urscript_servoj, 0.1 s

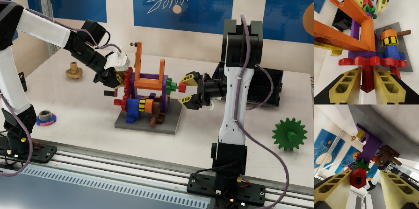R joints 5 100 47 -5 -71 87, 308 -113 107, 7 96 -29, -82 -11 -56, 55. L joints -24 83 48 -14 28 61, 300 86 121, 34 -65 -68, -92 -7 -39, 22. Camera -816 -344 756, 82 23 -52, 27 -96 0
servoj([0.0908, 1.7507, 0.8161, -0.0841, -1.2325, 1.5201]) # right
rq_move(104) # right
servoj([-0.4223, 1.4485, 0.8299, -0.2491, 0.4825, 1.0688]) # left
rq_move(195) # left

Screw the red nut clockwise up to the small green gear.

servoj([0.0921, 1.6872, 0.6815, 0.3191, -1.2264, 1.5029]) # right
rq_move(102) # right
rq_move(255) # left
